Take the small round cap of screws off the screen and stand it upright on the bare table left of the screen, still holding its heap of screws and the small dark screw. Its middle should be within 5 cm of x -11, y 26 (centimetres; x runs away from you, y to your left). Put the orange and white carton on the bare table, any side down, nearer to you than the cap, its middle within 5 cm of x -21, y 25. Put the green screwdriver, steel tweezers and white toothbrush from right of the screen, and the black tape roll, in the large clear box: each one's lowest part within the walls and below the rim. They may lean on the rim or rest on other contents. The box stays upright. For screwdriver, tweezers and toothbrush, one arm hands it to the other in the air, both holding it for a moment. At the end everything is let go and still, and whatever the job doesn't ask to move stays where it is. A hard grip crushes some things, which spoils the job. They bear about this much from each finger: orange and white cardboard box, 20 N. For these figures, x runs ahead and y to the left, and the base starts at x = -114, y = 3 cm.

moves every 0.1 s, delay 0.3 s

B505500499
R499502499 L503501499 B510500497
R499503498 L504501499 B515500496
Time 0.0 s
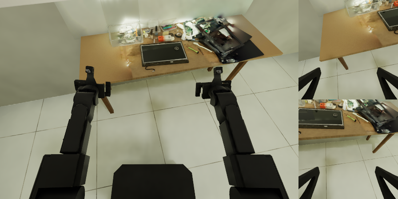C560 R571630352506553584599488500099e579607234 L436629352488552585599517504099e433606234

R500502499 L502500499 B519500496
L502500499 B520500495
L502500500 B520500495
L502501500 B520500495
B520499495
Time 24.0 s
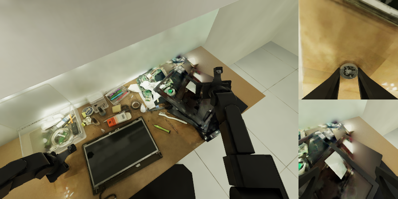C560 R574636350506553584599488501099e583613232 L407678258500600501575501433030e382570214

R500500500500500500460 L502495499500500499518
R500500500500500500468 L501491501
R499500500500500500484 L505483506500501500500
L510477511501503501500
L518470524503506500500
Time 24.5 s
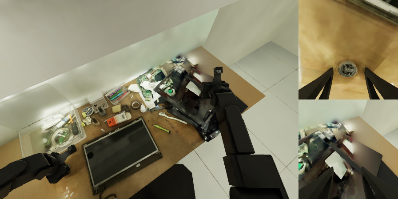C560 R574636350506553584599488501043e583613232 L407678257500600500575500433055e382570214

L522467530502508501500
L534469541503511500500
L544470555505512498500
L551473555505512498500
L558477550504512497500
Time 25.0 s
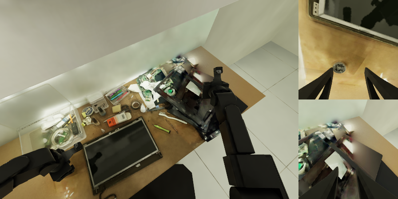C560 R574636350506553584599488501032e583613232 L416669261498600496569498428055e383571215

L553478551504511497500
L546478556504509497500
L538481560504506498500
L533484562503504499500
L522494558
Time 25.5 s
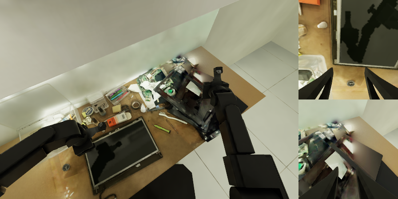C560 R574636350506553584599488501032e583613232 L439658283499600498553499415055e390581230

L515500556e520501549
L507511542e516497541
L502518534
L499525519
L499527511
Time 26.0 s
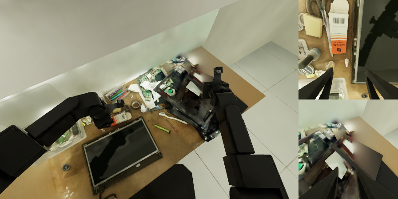C560 R574636350506553584599488501032e583613232 L454655308502600500548499412055e401588250

L496522508
L495517509
L497506510
L498498510
L499494511
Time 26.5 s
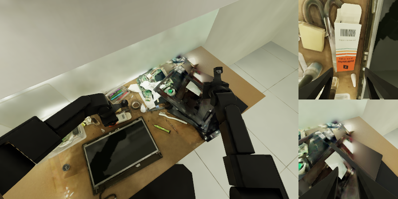C560 R574636350506553584599488501032e583613232 L455668312501600499548499413055e407590257

L499494511
L499494511
L499495508
L499499503
hold
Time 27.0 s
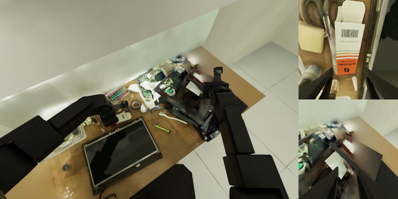C560 R574636350506553584599488501032e583613232 L454669314500600500549500413055e408590258

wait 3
L499501500500501500500
L500503500500502500500
L501506500500503501500
L502509499500503500500
L505510498500503499500
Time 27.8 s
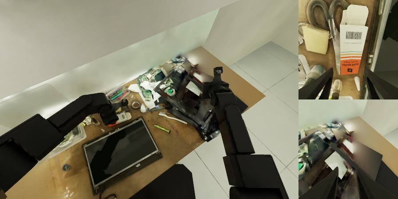C560 R574636350506553584599488501032e583613232 L454669315501600500548500412055e408590259

L505511498
L504510499
L503510500
L502508500
L502506500
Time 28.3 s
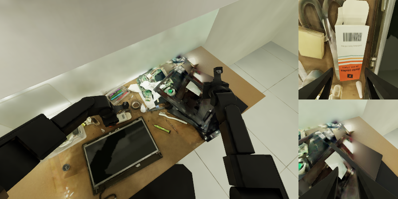C560 R574636350506553584599488501032e583613232 L455673314500600501545501411055e410590260

L503503500
L503501500
L504500501
L504500501
L503500500
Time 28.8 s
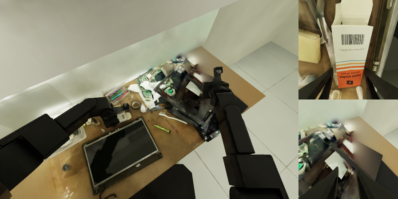C560 R574636350506553584599488501032e583613232 L454676314500600501545501411055e411591261

hold
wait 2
L500500500500500500495
L500500500500500500495
L500500500500500500495
L500500500500500500495
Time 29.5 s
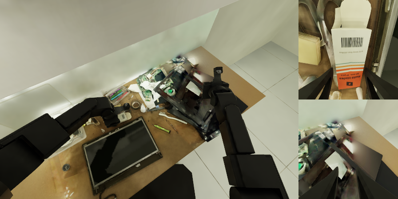C560 R574636350506553584599488501032e583613232 L455676314500600501545501410054e411591261

L500501500500500500495
L500500500500500500495
L500500499500500500495
L500500500500500500495
L500501499500500500495
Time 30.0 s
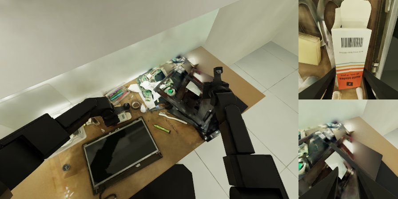C560 R574636350506553584599488501032e583613232 L455676314500600501544501410045e411591261

L500501499500500500495
L500501499500500500495
L500501499500500500495
L500501499500500500495
L500500499500500500495
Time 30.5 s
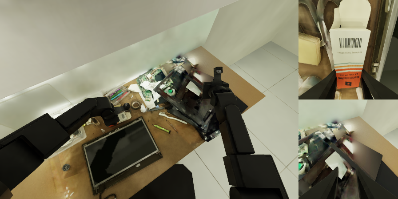C560 R574636350506553584599488501032e583613232 L455676314500600501544501410038e411591261

hold
L499501499500500500507
L499501499
hold
hold
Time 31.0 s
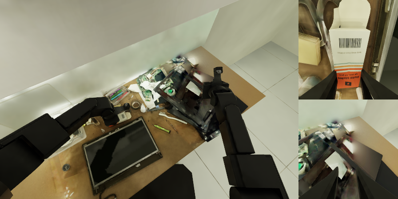C560 R574636350506553584599488501032e583613232 L455676314500600501544501410037e411591261

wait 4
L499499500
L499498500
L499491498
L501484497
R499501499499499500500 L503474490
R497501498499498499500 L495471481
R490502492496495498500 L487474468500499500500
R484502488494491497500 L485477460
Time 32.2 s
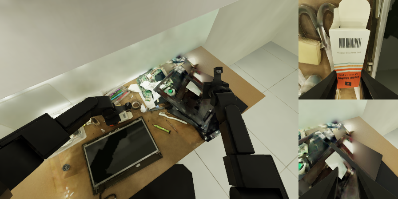C560 R574636350506553584599488501032e583613232 L458672314500600501543501410037e410591260

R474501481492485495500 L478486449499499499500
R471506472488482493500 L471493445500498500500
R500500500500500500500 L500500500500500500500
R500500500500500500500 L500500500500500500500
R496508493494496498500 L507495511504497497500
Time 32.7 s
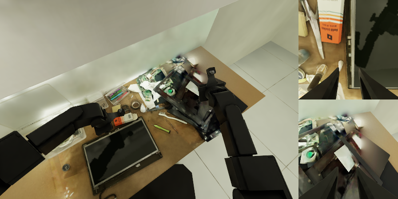C560 R566637345496563577597484518032e585612231 L451662297500600501545501411034e399588247

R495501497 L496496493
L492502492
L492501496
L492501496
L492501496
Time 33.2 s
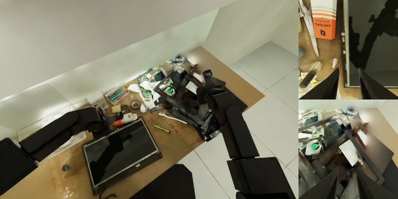C560 R565639342495566575596483521032e587612231 L452661295502600502545501411034e397587244

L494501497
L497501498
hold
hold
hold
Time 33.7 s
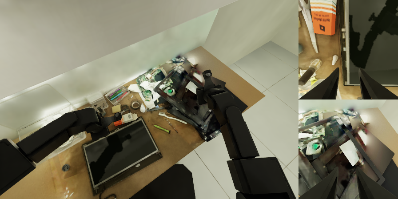C560 R565639342494566575596483522032e587612231 L450662295501600502546501411034e396586243

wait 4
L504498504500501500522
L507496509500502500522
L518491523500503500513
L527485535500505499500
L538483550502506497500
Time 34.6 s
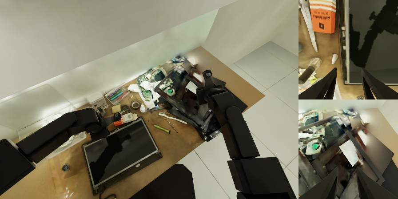C560 R565639342494566575596483522032e587612231 L449662294499600501546501411053e398587245

L541487548501507498500
L534500538500505499500e527500544
L528509532501504499500e524498539
L515519520500503501500
L511525513
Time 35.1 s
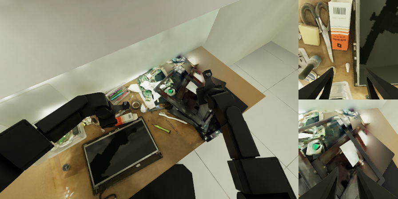C560 R565639342494566575596483522032e587612231 L460658310499600499539499408054e405588257

L510524506
L508519506
L509508507
L511500506
L513496507502502498500
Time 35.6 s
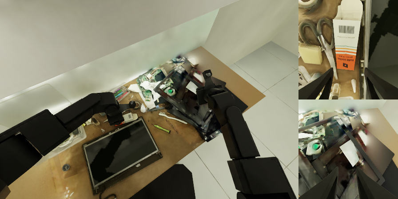C560 R565639342494566575596483522032e587612231 L462668314498600498538499407054e411589264

L513496508502502498500
L512496507
L512496507
L510496507
L506496506
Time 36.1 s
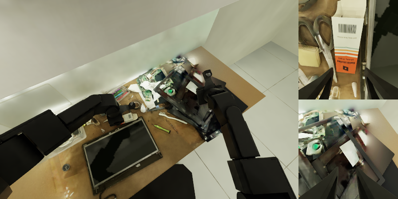C560 R565639342494566575596483522032e587612231 L461670313498600498538499408054e412590265

L502498503
hold
hold
hold
L500501501500502500500
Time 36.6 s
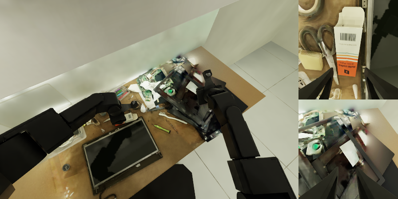C560 R565639342494566575596483522032e587612231 L464669315499600499537500407054e413590266

L499502502501503499500
L498504503501503499500
L495505501
L494504501
L496502500
L497502500
L498501500
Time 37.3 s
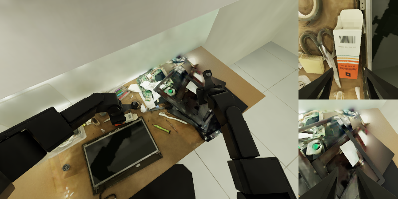C560 R565639342494566575596483522032e587612231 L464670316500600500532500405054e413589267

L498501500
L498501500
L498501500
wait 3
L500501501
L501501501
L504502501
L507502502
L508504501
L506505502
L503507501
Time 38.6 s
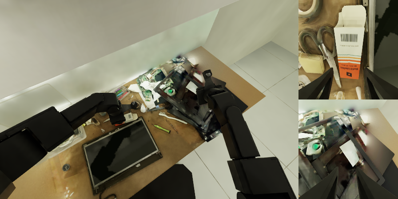C560 R565639342494566575596483522032e587612231 L464671316500600500533500406054e414589267

L501507500
L501508500
L502508500
L502507499
L502505500
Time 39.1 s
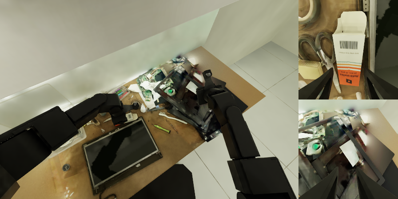C560 R565639342494566575596483522032e587612231 L465674316500600500533500405054e416590268

L501503500
L502501500
L503500501
L503500500
L502500500
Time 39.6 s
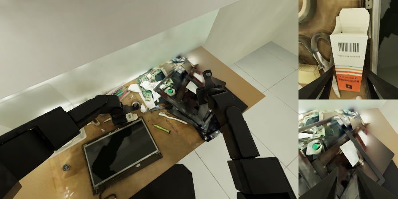C560 R565639342494566575596483522032e587612231 L465676316500600500533500406054e417590269

hold
hold
L501500500500501500495
L501500500500501500495
L501500501500500500495
L500500501500500500495
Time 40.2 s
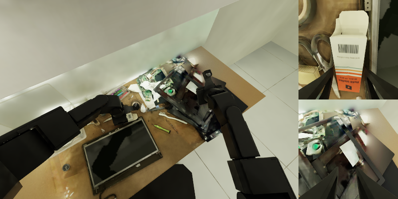C560 R565639342494566575596483522032e587612231 L466676316500600500533500405054e417591269

L500500500500500499495
L499500500500500500495
L498500500500500500495
L499500500500500500495
L498500500500500500495
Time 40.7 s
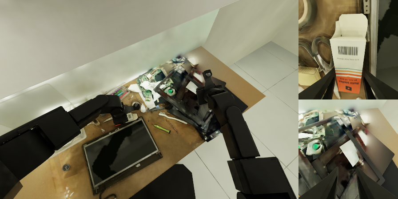C560 R565639342494566575596483522032e587612231 L466676317501600500532500405044e418591269

L499500500500500500495
L498500500500500500495
L498500500500500500495
L498500500500500500495
L498501500500500500507
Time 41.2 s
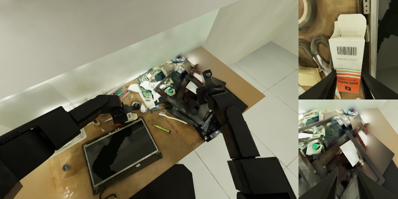C560 R565639342494566575596483522032e587612231 L466676317501600500532500405039e418591269

hold
hold
hold
hold
hold
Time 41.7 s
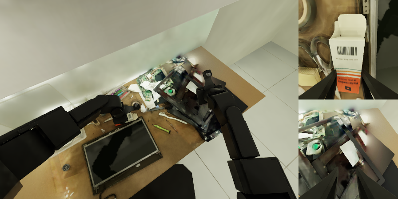C560 R565639342494566575596483522032e587612231 L466676316501600500532500405039e417590269

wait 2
L500498500
L499496500
L503486497
L504478494
L502471485
L496470476501499499500
L488478458500498499500
L485485445498498498500
R497501498499499500500 L475494438498497498500
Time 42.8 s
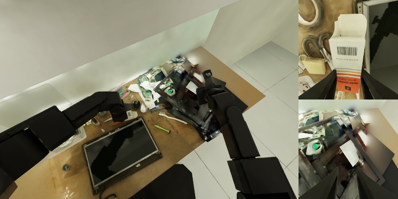C560 R565639342494566575596483522032e587612231 L466667316499600501532501405039e413589266

R495501496498498500500 L467498439499497499500
R487501491496494498500 L461502436499497500500
R480500487494490497500 L461503436499496500500
R473499481491486496500 L462502436498496500500
R469500476489483495500 L462502437498496500500
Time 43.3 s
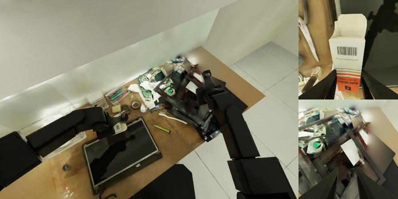C560 R563639341493568573595483525032e587611231 L454662293500600501538501408039e397584247

R463500474489480494500 L461501437498496500500
R461501473488479493500 L461501436497496501500
R460503472487480494500 L460501435497496501500
R459502475488480494500 L461501436498496500500
R458505477489480494500 L462503439497497501500
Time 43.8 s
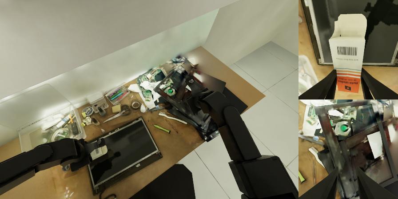C560 R548643328482584552582484555032e590610232 L435664265500600502547502412039e382571228

R454512475488480495500 L464504443496497502500
R455521477488482497500 L472510455497497501500
R456529480489485498500 L475515459496498502500
R467534487492490497500 L481518473497498503500
R473537492494493498500e486500518 L490519479497499502500
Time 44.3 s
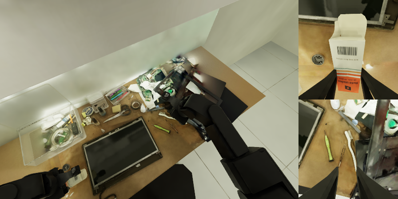C560 R530648312481595523555492583032e588610239 L419666241503600503553501415039e375557219

R481534497496496499500e490499517 L498517485
R489532502498498498500 L506517488
R491525504 L507512491
R489520503 L504508495
R490509504 L504504498
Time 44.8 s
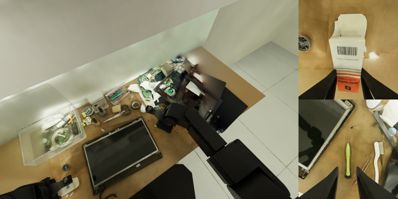C560 R518665306481598509542500591032e582611245 L410673234499600502554502416039e376557217

R493501504 L505503499
R493497505 L507502498
R493497505 L507502498
R494497504 L507501498
R496499501 L507501498
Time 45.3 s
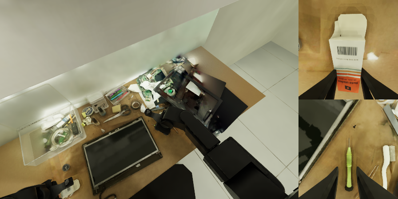C560 R517672306482598508542501591032e580611247 L410676232498600501554501416039e377559216

L506501499
L504501499
L503500500
hold
hold
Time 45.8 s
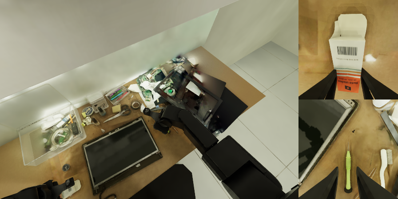C560 R516672307482598508542500591032e579611248 L411676232499600500555501416039e377560216

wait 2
R500502500 L500500500500500500520
R499503501 L500500500500500500520
R497506502 L499496500500500500513
R495509502 L499492500
R496511501 L498480500
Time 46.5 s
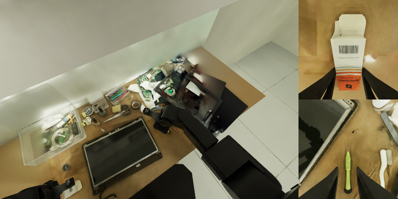C560 R516672307482598509542500591032e579611249 L411676232499600500555501416051e377560216

R498512500500501500500 L498469498
R500510500 L493465495
R500508499 L493469490
R500504500 L497481493
L497491494
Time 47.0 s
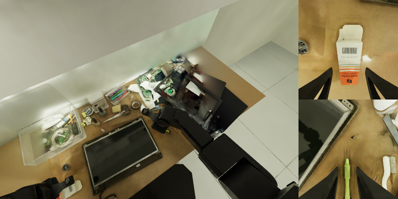C560 R514676308481598510543499590032e577610250 L413669234500600502555501416057e375556217

L496497493
L495497493
L495498492
L495498495
L496498498
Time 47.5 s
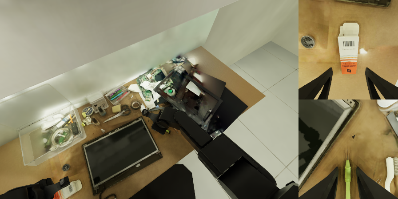C560 R514678308482598509543499590032e577610251 L413664233501600501554501416057e373550218

L497499500
hold
hold
hold
R500500500500500500493 L504498502500498498493
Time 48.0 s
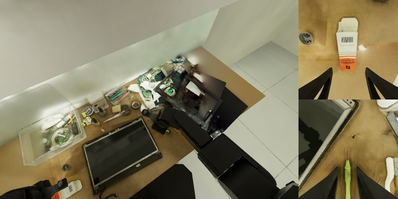C560 R514678308482598509543499590032e577610251 L412663232500600500554500416057e373549218

R500500500500500500493 L508496505500496497493
R500500500500500500486 L518491513501492495493
R500500500500500500486 L526487519501488493500
R500500500500500500488 L537483527502484490500
R500500500500500500492 L544482533502480488500
R500496500500500500494 L549483537504479486500
R500492500500500500494 L555485538505478484500
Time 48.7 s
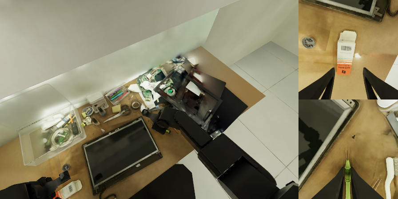C560 R514678308482598509543499590011e577610251 L419659235508600499567494426049e373549218

R499484500499501501495 L555487539505478484500
R497475500498501503492 L552488539504477485500
R494470500497504506492 L551489538504477485500
R492469499494507508492 L552488537505477485500
R485472497490510511492 L550487537505477485500
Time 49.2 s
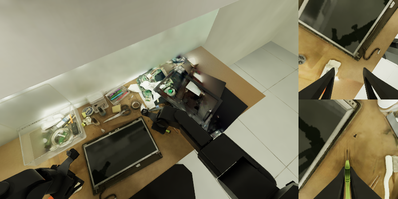C560 R513674307483598507542501591009e576611251 L439652248527596507588478459049e376556214

R478476496487512513492 L551486538504477484500
R476483493485513515492 L550486539504476485500e541552479
R477488492483514516492 L550485539505476485500e548553480
R480492489481515514492e494502498 L552484537504476483500
R479495487480515514492e498501499 L549485536504477484500
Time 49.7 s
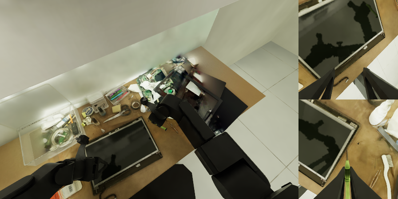C560 R506659308467594494553523582009e573611250 L460648262541588523591458498049e388575205

R485498488484510510492 L546486539505477486500
R486498491485510511492 L547487536503478485500
R485495494487509511492e499501498 L543493535503483488500
R487497491489508508492e504500500 L537500535503486491500
R498505491495502501492 L528509531502491494500
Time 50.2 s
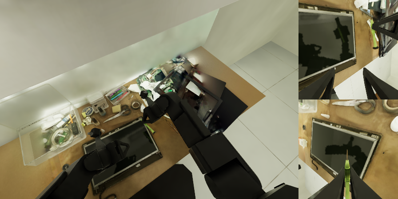C560 R495652305439577479558561554009e568612249 L483643277546575547569436535049e414598197

R507507494 L523514525500495496500
R509507496e518497507 L516514522
R508507496e521495510 L515511521
R511508497500498497492 L512505515
R507501503 L509500511e512505505
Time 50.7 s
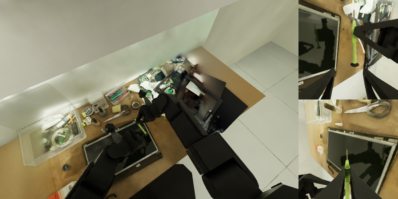C560 R488650303431568476555571543009e567612249 L494646287545571555558431542049e431607198

R502500502 L508496509e511504503
R501500502 L509496509
L506497507
L506497507
R503502499 L505497507
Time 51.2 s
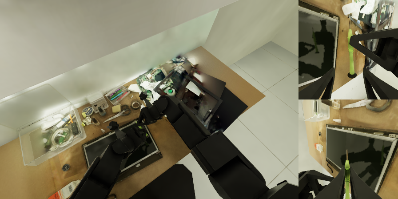C560 R490651302432569475556571543009e571611251 L496649289545571555558430542049e434609201

R502502498 L503497507
R500501498 L501499504
R499501498
hold
hold
